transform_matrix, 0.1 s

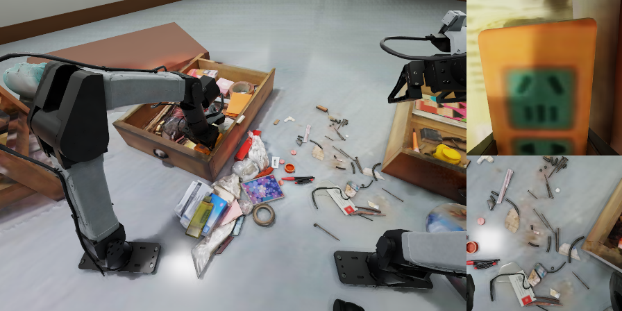R 277 -359 298, 47 4 -88, 2 -100 -4, 98. L 346 140 59, 8 -4 -100, -48 -88 0, 51. Camera -82 -2 555, 61 7 -79, 5 -100 -5
right matrix: 0.884 0.016 0.468 0.277 -0.003 -0.999 0.041 -0.359 0.468 -0.038 -0.883 0.298; gripper: 0.098
left matrix: 0.871 -0.484 0.084 0.346 -0.482 -0.875 -0.044 0.140 0.094 -0.002 -0.996 0.059; gripper: 0.051

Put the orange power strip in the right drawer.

right matrix: 0.810 -0.022 0.587 0.301 -0.159 -0.970 0.183 -0.325 0.565 -0.241 -0.789 0.290; gripper: 0.083
left matrix: 0.897 -0.421 0.132 0.348 -0.406 -0.905 -0.123 0.138 0.172 0.057 -0.984 0.127; gripper: 0.009
